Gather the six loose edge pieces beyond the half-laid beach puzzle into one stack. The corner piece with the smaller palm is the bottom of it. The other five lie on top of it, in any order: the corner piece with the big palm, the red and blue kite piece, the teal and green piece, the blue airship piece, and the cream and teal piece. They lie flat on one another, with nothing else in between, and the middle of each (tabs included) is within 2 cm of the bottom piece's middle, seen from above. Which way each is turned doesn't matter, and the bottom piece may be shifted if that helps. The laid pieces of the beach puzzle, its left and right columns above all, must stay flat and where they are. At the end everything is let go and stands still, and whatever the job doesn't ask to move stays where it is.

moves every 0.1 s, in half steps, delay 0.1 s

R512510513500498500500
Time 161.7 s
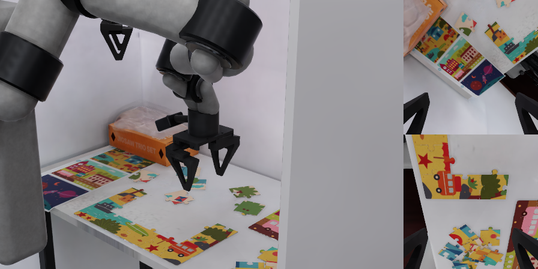C521 R499628514501600501568499573089e503542438 L453584588501600501506501400089e384512564

R520522525499494501500
R543538553500488500491 L497504500
R552548572501484501491
R561558582501482501490e519548569
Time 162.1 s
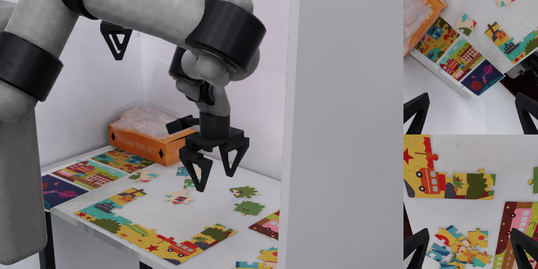C521 R508633523502600501564498577080e505547444 L453584588501600501506501400089e384512564

R560560586500480503500e515552576
R559558589499480501492
R561558593501480501495
R545562576500482503500
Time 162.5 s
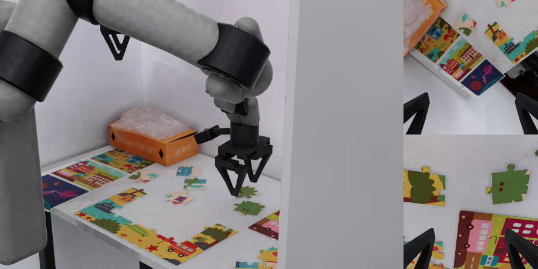C521 R521642538502600501555498584072e507555456 L453584588501600501506501400089e384512564

R534560561498484504500
R518544543500488503500
R508530530501494501500
R497518514
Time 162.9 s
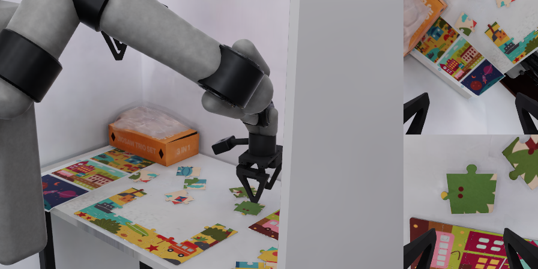C521 R530652549502600501547499588071e507564468 L453584588501600501506501400089e384512564

R495510507
R497506503
R497504503
R497504503
R496504501
R497504500
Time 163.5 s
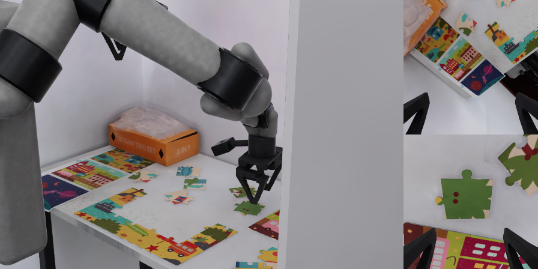C521 R529653549501600501547499588071e507565469 L453584588501600501506501400089e384512564

hold
hold
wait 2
R500506500
R500510500
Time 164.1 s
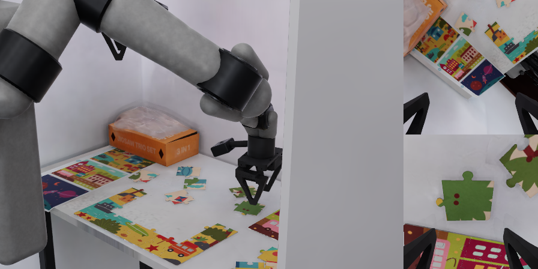C521 R529653549501600501546499589071e506566469 L453584588501600501506501400089e384512564

R497512500
R499512501
R500510503
R499512501500498500500
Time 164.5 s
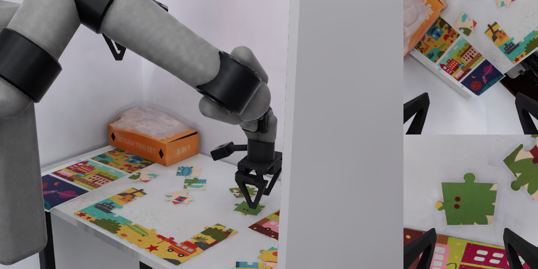C521 R529656549501600500547500589071e506567469 L453584588501600501506501400089e384512564

R499510501
R500510503
R500512503
R500512503
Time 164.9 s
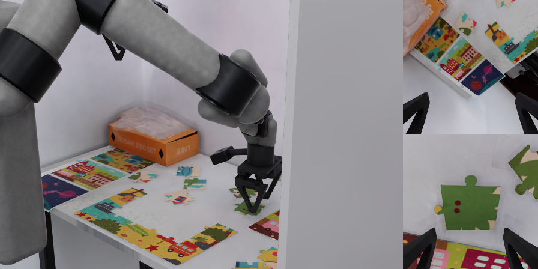C521 R529658549501600500546500589071e506568470 L453584588501600501506501400089e384512564

R497510503
R499506501
R500504503
R501504501
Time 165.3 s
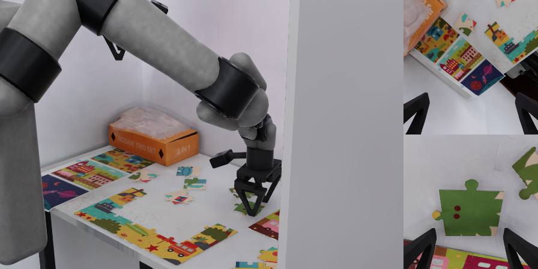C521 R529660549501600500546500589071e506569470 L453584588501600501506501400089e384512564

R501506501
R501504501
R501504501
R500504503
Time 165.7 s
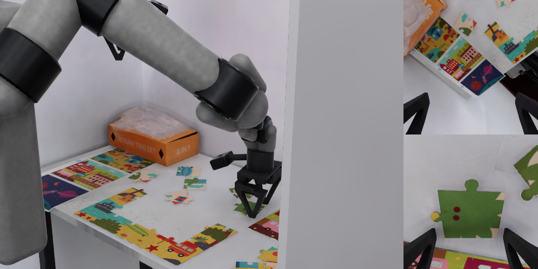C521 R529661549501600500546500589070e505570471 L453584588501600501506501400089e384512564

R500506503
R500500500
R500500500
hold
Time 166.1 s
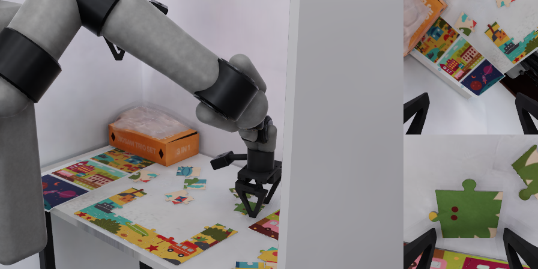C521 R529661549501600500546500589070e505570471 L453584588501600501506501400089e384512564

hold
R500502500500500500495
R497504500500500500495
R497506500500500500492
R497506500500500500492
R497506500500500500492
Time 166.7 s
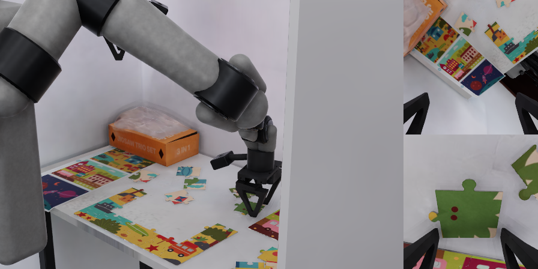C521 R529661549501600500546500589061e505570471 L453584588501600501506501400089e384512564

R497506500500500500492
R499506499500500500492
R497506500500500500492
R499504499500500500492
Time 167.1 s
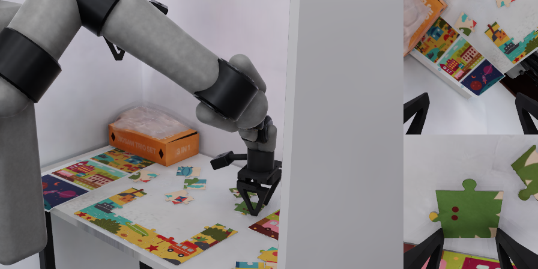C521 R529661549501600500546500589054e505570471 L453584588501600501506501400089e384512564

R499504499500500500495
R499504499500500500495
R500492503500500500506
R498478504500498500500
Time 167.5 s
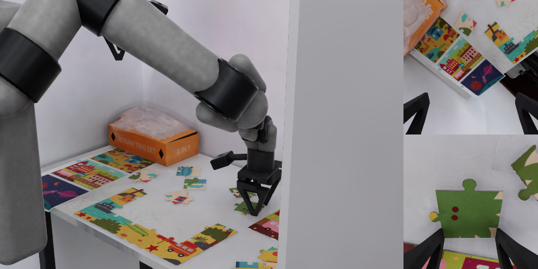C521 R529661549501600500546500589053e505570473 L453584588501600501506501400089e384512564

R498458537500492500500
R497446568500488500500
R500462598503486500500
R499484606503486500500
R494508573500490500500
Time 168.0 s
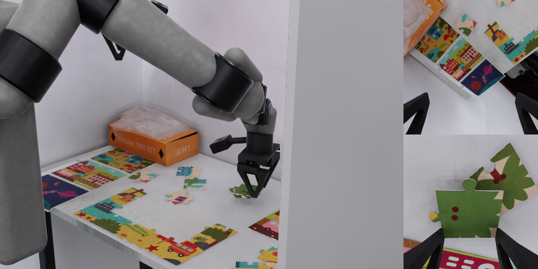C521 R530654562501600501539499592053e503569480 L453584588501600501506501400089e384512564

R484516545499492501500
R489510521
R500500506
R501496501
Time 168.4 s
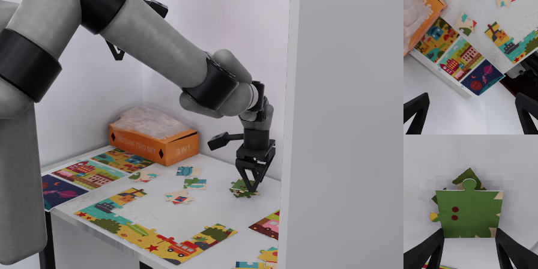C521 R529657570501600501535499594053e499571490 L453584588501600501506501400089e384512564

R503496500
R503496500
R501496499
hold
R500506500
R501516499
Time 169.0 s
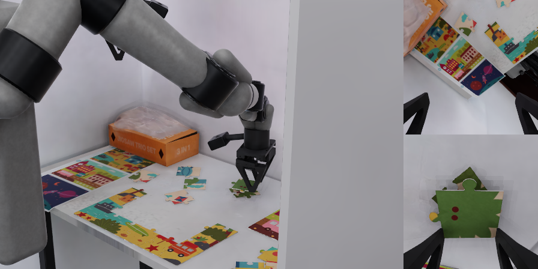C521 R529656570501600500535499594053e499572490 L453584588501600501506501400089e384512564

R501518501
R497516500
R497508503501500501514
R498502504503500500510
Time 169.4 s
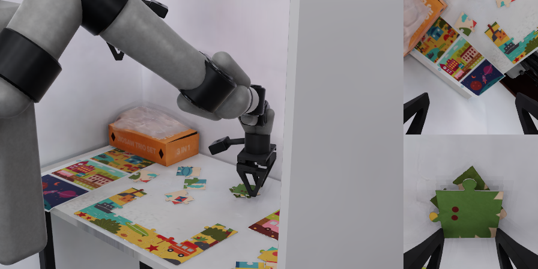C521 R529659569501600499535500594055e498573491 L453584588501600501506501400089e384512564

R501500504501500499506
hold
hold
hold
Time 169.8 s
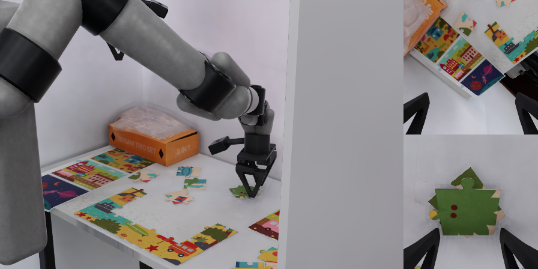C521 R529659570501600500535500594063e499572490 L453584588501600501506501400089e384512564

R494490500500494500500
R489478499500488500500
R452470495500474500505
R426468484500462500505
R398472480500452500506
R389482474499448501500
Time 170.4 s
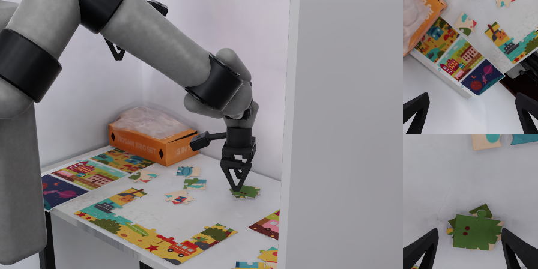C521 R514654570501600501510499600067e501570485 L453584588501600501506501400089e384512564

R381496473499444501505
R379502474499444501500
R395506479499450499500
R410508484500458497500
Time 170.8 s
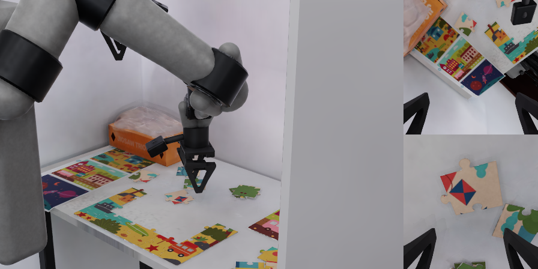C521 R489654565499600500472500596071e502568482 L453584588501600501506501400089e384512564

R441508492501470499500
R455506495501480501500
R476502500500490500500
R487502498
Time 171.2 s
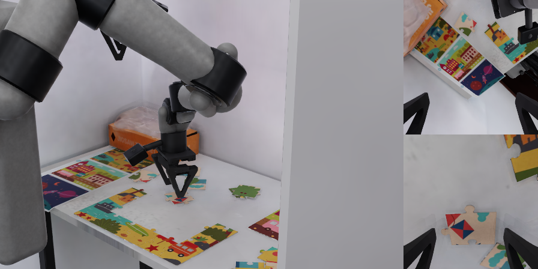C521 R482656563500600500459500591071e502568482 L453584588501600501506501400089e384512564

R493500498
R497500497
hold
hold
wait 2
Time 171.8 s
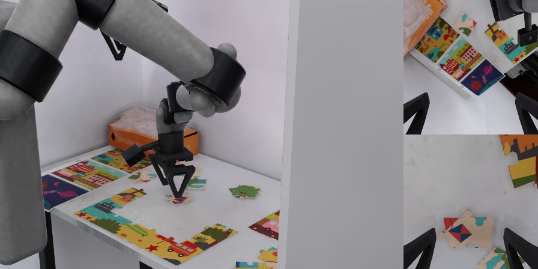C521 R481656563500600500458500591071e502568483 L453584588501600501506501400089e384512564

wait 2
R499512499500498500500
R501522499501496501500
R500526500
R504528499
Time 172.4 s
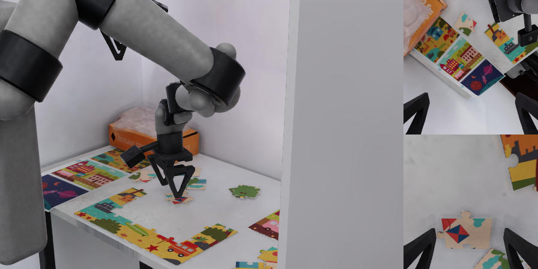C521 R481657564501600501455500590071e501569483 L453584588501600501506501400089e384512564

R500526500
R497522500
R499516499500500500495
R500512497500500500495
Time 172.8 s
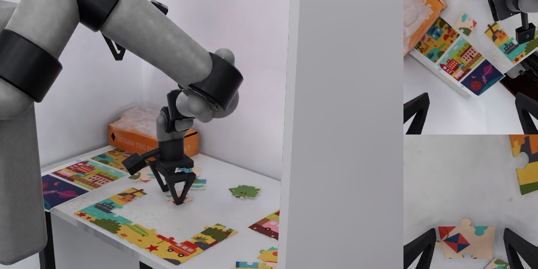C521 R481661564501600501455500590071e501570484 L453584588501600501506501400089e384512564

R501508499500502500492
R501510499500502500492
R499510499499502501492
R500508497499502501492
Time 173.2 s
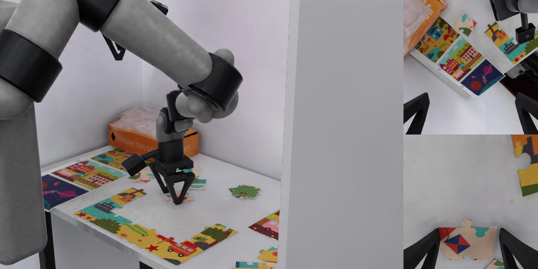C521 R481661564502600501455500589061e500571484 L453584588501600501506501400089e384512564

R500508497499502501492
R502508496499502501492
R502510496499502501495
R502508496499502501495
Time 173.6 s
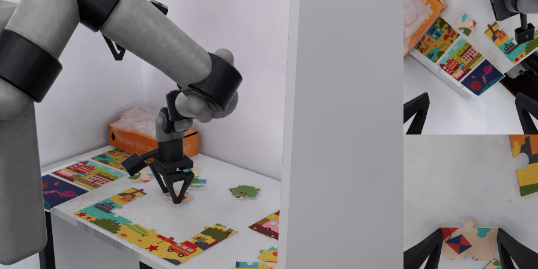C521 R481661564502600501455500589057e500571484 L453584588501600501506501400089e384512564

R504498496499506501506
R507488496499508501500
R530470503501516501500
R553454511501522501500
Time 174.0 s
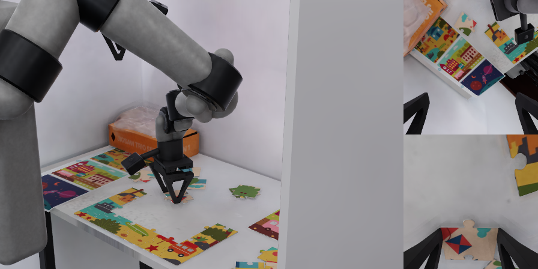C521 R480660564500600500457499590057e501570484 L453584588501600501506501400089e384512564

R593460519500528500500
R613466527500532497500
R619490521499532499500
R607498522499530501500
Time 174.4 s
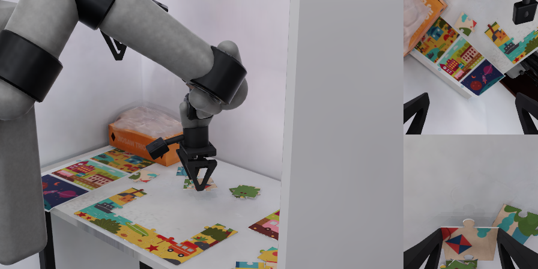C521 R498654567502600501474499596057e502568484 L453584588501600501506501400089e384512564

R589504524500528503500
R568510522500522503500
R542514513500514503500
R528512510500510503500
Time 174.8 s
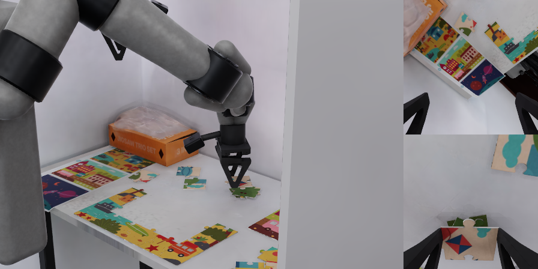C521 R518655571502600500492500600057e500568489 L453584588501600501506501400089e384512564

R511506506
R504500504
hold
hold
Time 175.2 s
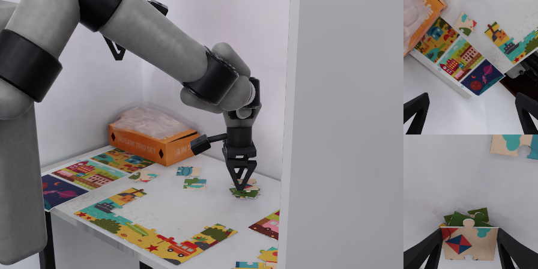C521 R519656572501600500493500600057e499569490 L453584588501600501506501400089e384512564

hold
hold
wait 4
R499510501
R496520501
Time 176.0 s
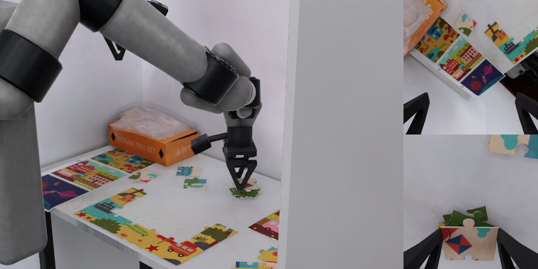C521 R519656572501600500494500600057e499570491 L453584588501600501506501400089e384512564

R496522501
R497516500
R501504501501500499514
R503500503500502497508
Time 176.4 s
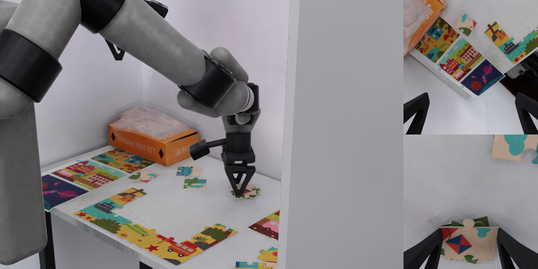C521 R518659572500600500494500600059e498571492 L453584588501600501506501400089e384512564

R501500501500500497505
hold
hold
hold
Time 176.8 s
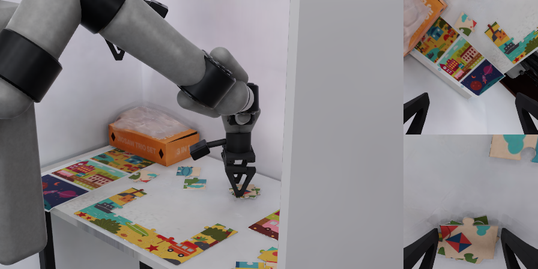C521 R519659572501600500494500600065e498571491 L453584588501600501506501400089e384512564

R500486503500502500500
R496474504
R460466518500506500506
R436466528499510499506
R419482539499510501500
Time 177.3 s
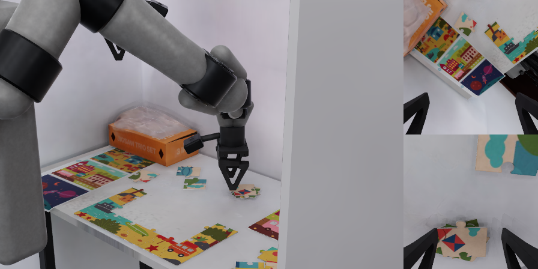C521 R512655575502600500499500600070e498571492 L453584588501600501506501400089e384512564

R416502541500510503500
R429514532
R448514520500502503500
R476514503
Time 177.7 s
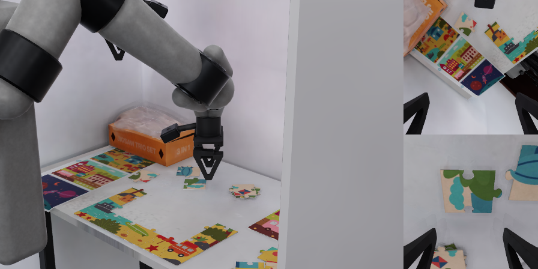C521 R501654583501600502503498600070e496571495 L453584588501600501506501400089e384512564

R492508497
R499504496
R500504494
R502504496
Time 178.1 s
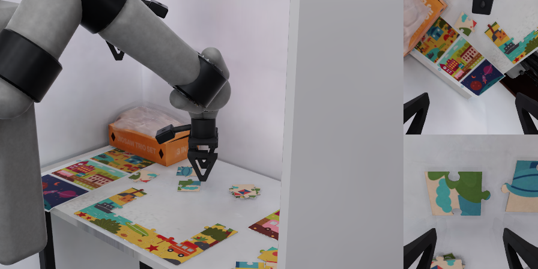C521 R499655583500600502504498600070e495572496 L453584588501600501506501400089e384512564

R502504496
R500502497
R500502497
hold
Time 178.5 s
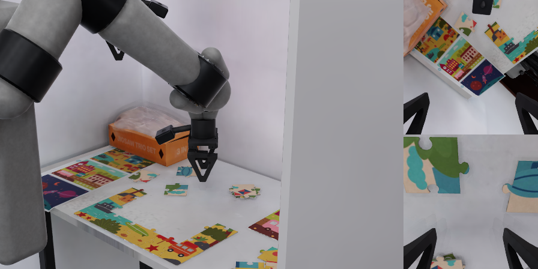C521 R499655583501600502504498600070e495572496 L453584588501600501506501400089e384512564

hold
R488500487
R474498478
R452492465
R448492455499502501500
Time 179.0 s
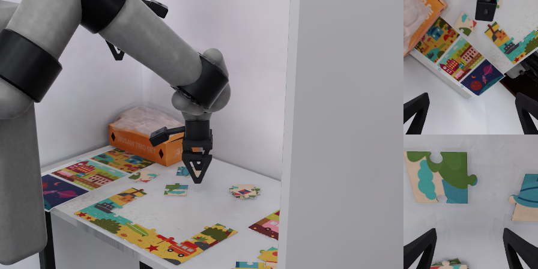C521 R493655580501600501504499600070e496572493 L453584588501600501506501400089e384512564

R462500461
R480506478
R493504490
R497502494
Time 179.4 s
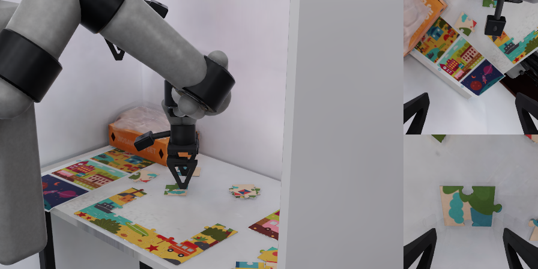C521 R488656574502600500504500600070e498572489 L453584588501600501506501400089e384512564

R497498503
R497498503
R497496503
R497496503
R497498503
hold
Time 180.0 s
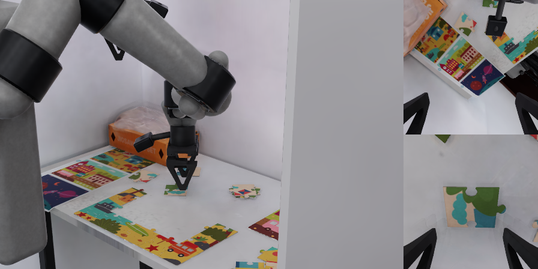C521 R487656574501600500504500600070e498572489 L453584588501600501506501400089e384512564

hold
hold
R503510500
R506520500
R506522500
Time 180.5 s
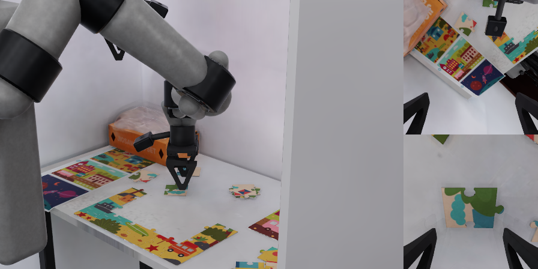C521 R488657574501600500505500600070e498573489 L453584588501600501506501400089e384512564

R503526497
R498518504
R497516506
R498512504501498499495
